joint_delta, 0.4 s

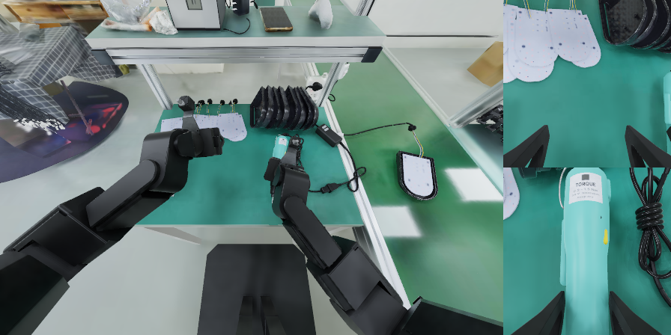R joints -3 2 38 -107 0 -51 63, 489 -64 70, 67 3 -74, -19 -96 -21, 38. L joints 22 -33 -46 125 35 56 -65, 515 144 171, 66 -24 -71, -9 -97 24, 66. Torso joints 20. Base. Camera 217 26 537, 50 0 -87, 0 -100 0

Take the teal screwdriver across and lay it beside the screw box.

R517500514473392552404483 L512568485475497523495502 B500500500
